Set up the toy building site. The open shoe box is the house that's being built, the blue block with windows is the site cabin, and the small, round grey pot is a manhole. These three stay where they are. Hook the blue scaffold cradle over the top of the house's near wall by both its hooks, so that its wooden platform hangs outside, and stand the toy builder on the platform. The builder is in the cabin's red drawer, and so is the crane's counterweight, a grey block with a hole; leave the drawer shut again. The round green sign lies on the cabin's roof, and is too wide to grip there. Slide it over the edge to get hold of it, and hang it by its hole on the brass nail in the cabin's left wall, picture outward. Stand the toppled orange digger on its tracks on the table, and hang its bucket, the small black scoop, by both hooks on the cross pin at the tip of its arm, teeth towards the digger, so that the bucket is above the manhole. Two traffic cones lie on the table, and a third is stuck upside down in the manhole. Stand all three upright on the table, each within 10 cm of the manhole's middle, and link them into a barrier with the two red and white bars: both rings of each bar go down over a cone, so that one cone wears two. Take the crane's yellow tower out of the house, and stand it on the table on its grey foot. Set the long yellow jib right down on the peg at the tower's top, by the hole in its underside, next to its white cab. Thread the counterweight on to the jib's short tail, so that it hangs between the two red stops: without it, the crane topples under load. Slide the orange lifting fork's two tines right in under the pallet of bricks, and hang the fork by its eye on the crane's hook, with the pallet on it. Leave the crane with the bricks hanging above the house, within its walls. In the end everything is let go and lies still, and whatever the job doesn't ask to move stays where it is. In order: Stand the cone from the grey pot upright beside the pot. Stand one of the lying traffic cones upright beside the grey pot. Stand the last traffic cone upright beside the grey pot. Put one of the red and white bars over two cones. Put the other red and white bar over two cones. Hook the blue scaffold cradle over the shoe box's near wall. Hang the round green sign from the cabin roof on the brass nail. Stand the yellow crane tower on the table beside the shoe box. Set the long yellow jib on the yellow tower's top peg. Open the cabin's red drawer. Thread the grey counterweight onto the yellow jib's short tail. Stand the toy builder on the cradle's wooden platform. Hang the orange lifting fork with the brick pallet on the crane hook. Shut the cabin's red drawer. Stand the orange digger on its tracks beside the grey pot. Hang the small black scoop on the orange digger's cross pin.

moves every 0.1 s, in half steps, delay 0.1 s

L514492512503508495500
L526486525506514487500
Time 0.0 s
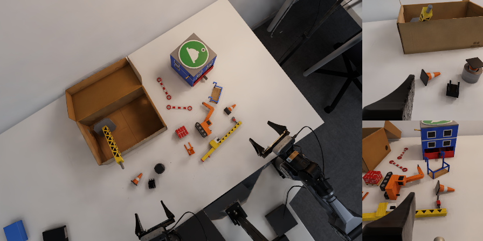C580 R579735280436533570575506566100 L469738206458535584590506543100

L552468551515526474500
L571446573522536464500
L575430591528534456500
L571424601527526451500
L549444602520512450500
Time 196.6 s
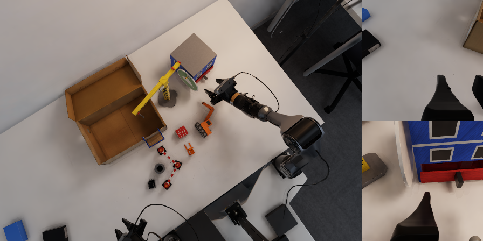C580 R535758336441555558572505569065 L446722194433562542554501584036

R511514522501500491500
R508510513
R506510512
R508510510
R506510512496506499500
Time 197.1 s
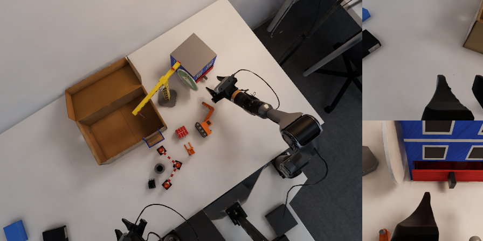C580 R536759338442557558570499571065 L446722194433562542554501584036

R506506509
R504504505
hold
hold
hold
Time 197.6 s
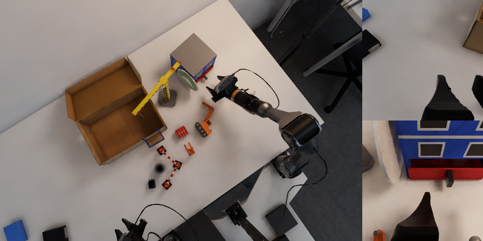C580 R537760339443558558571499570065 L446722194433562542554501584036

hold
R494506508500500500477
R487510515500500500477
R477518523499502502476
R472524527497502501486
R466528528500500500493
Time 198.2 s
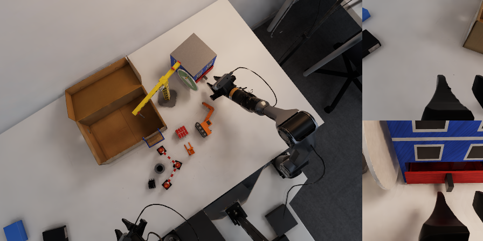C580 R535762343444558559572500569034 L446722194433562542554501584036

R465530527
R470524518
R476516513
R485506504
R488502499
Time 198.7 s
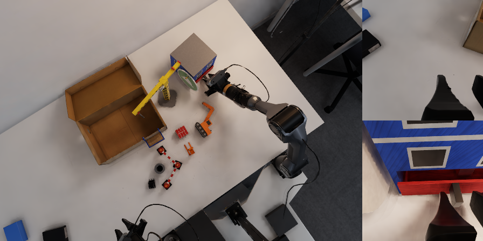C580 R531768348444558559573501568030 L446722194433562542554501584036

R492500494
R493500495
R493500495501496498487
R493500495500496500487
R495500494500498500494
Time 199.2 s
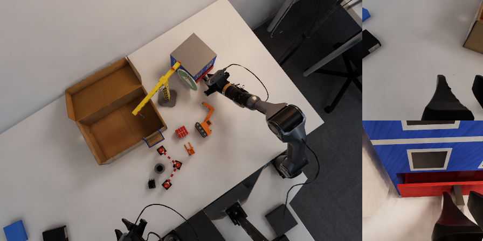C580 R530768348444558559573501568021 L446722194433562542554501584036

R496500495
hold
hold
R500500500500500500482
R500500500500500500482
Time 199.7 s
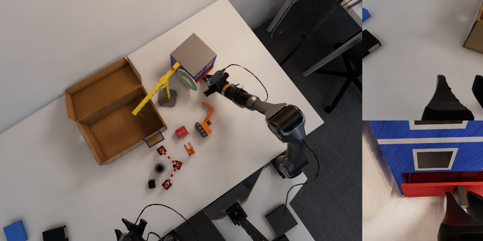C580 R529768348443558559572501569013 L446722194433562542554501584036

R500500500500500500493
R500500500500500500493
R500500500500500500493
R511500488
R522500479
R541500458
R556502444
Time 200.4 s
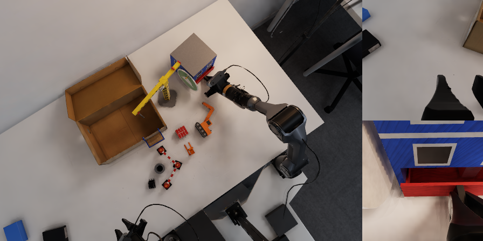C580 R531768346443558559572500569008 L446722194433562542554501584036

R549500451
R546500454
R544500458
R543500459
R534498468
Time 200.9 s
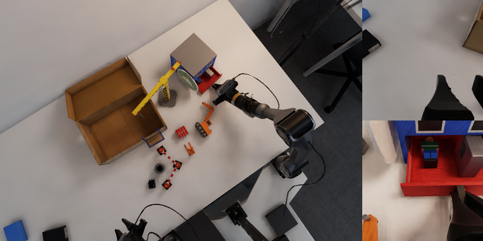C580 R540768337443558558572500569008 L446722194433562542554501584036

R528498473
R526498477
R524498480
R520498482
R519498484
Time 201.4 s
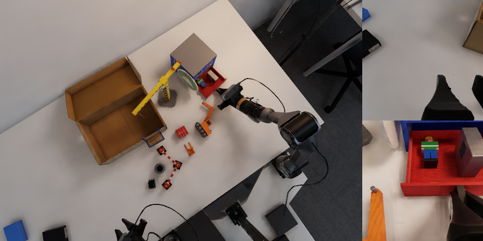C580 R545768332443558558572500570008 L446722194433562542554501584036

R516498487
R516498487
R517498485
R514498487
R510498492
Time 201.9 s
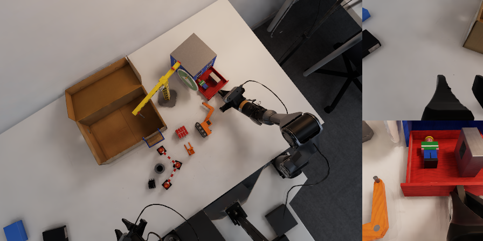C580 R547768329443558558572500569008 L446722194433562542554501584036

R508498496
R507498497
R507498497
R507498497
R505498496
R503498499
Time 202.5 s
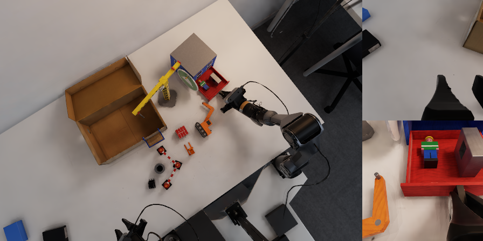C580 R548768329443558558572500569008 L446722194433562542554501584036

hold
hold
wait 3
R501498503500500500530
R501498503500500500530
R500498500500500500521
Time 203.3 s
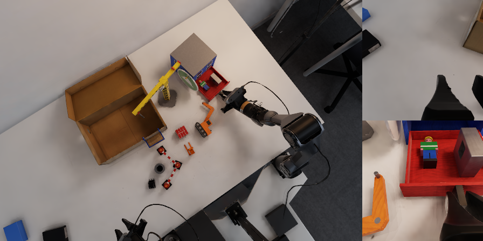C580 R548768329443558559572501569024 L446722194433562542554501584036

R497498498
R497498498
R497500498
R497500498
R511488484
R527474468
R540468457
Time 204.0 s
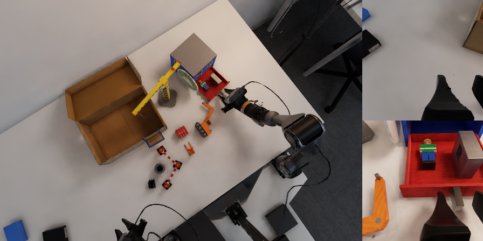C580 R549766328443557559572500569036 L446722194433562542554501584036

R546468454
R535482471495502497500
R520496485495502497500
R511506495495502497500
R508508498
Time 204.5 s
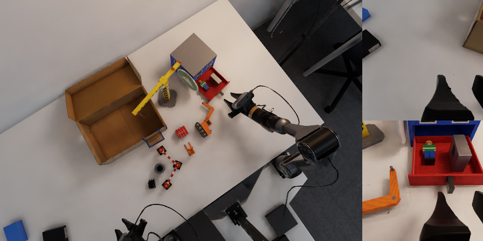C580 R554759321442557559571501570036 L446722194433562542554501584036

R510508500
R510508500
R507506500
R504504498
hold
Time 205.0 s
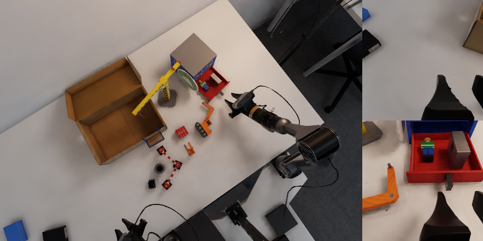C580 R555760321443558558572501569036 L446722194433562542554501584036

hold
hold
hold
R495494511500502500525
R490490522502500501525
R482474551502500501534
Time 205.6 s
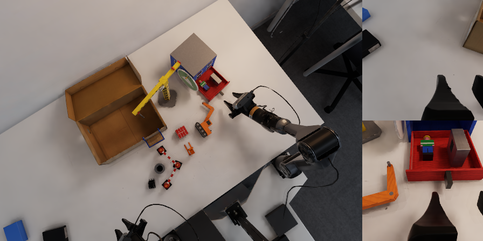C580 R555761321444559558572501569054 L446722194433562542554501584036

R473460574503500502522
R478466570502500501510
R485478553
R492494529
R497500515
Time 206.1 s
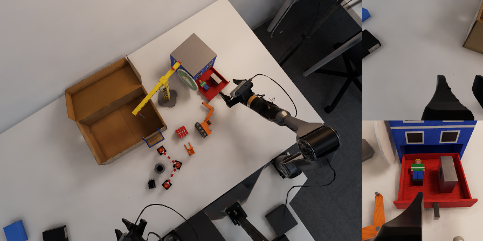C580 R552754332443557559573501569081 L446722194433562542554501584036

R497502508
R497502508
R497502508
R494500508
R495500507
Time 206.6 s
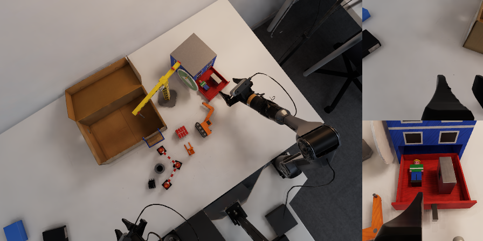C580 R552754333443558559572501569081 L446722194433562542554501584036

R498500503
hold
hold
hold
R493506507502500501475
R486512513503500499475
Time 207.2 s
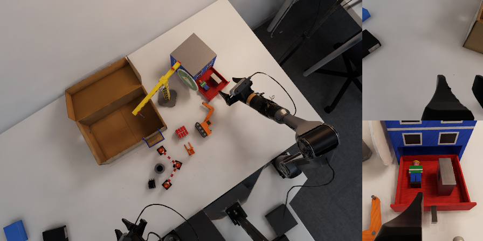C580 R552755334444558559573501569076 L446722194433562542554501584036

R474518521504498501475
R466520528505498503486
R461520531504498505493
R461520531
R467514526
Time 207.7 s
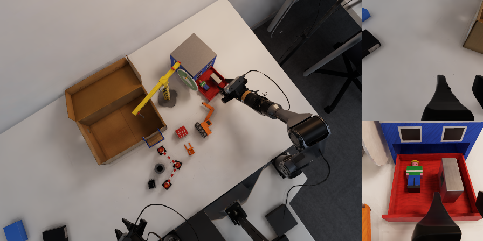C580 R547761339444559558572500569044 L446722194433562542554501584036

R475508519
R483500510
R489494505
R492492502
R492492502
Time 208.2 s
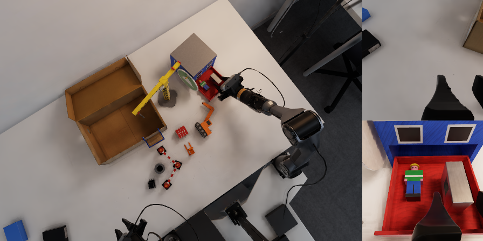C580 R544763341444559558572500569044 L446722194433562542554501584036

R492492502503500502487
R492492502503500502487
R494492501503500502494
R497494501
hold
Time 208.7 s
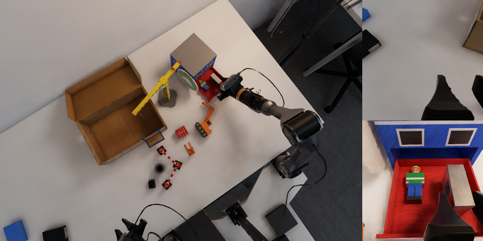C580 R544763342443557559572500569032 L446722194433562542554501584036

hold
R500500500500500500468
R500500500500500500468
R501500498500500500479
R501500498500500500479
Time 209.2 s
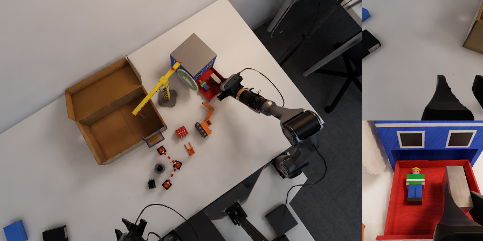C580 R543763342443557559572500569022 L446722194433562542554501584036

R500500500500500500479
R501490498
R501480498
R503454499
R504432501
R510400507508506498490
R514378515517510497490
R519358518519516494490
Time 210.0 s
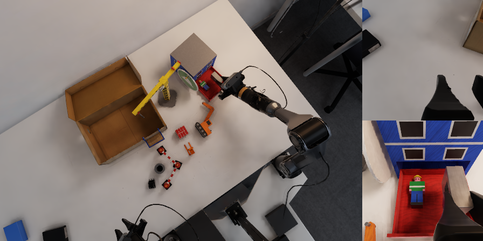C580 R544753341444557560573498569022 L446722194433562542554501584036

R517348517518518491490
R493354517510516490490
R471366517502512490490
R473410511497506493490
R442424506490494498490
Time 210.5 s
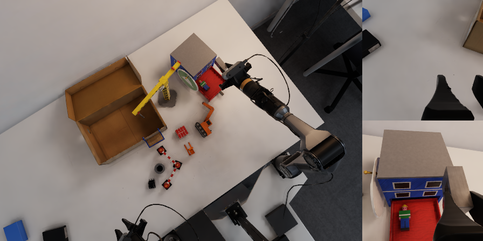C580 R543726346455555571578487561022 L446722194433562542554501584036

R414428508487488501490
R384422510489480505490
R372424506493474507490
R376430499494472508490
R384436492496474509490
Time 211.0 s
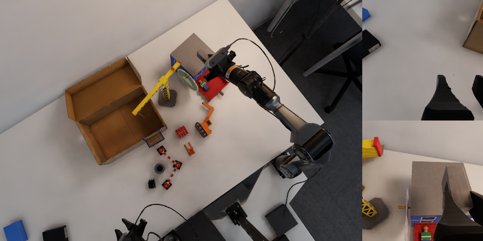C580 R522712348446558561571493570022 L446722194433562542554501584036

R409452481500480507490
R430468471501486506490
R456482472501494503490
R473488479
R490488490
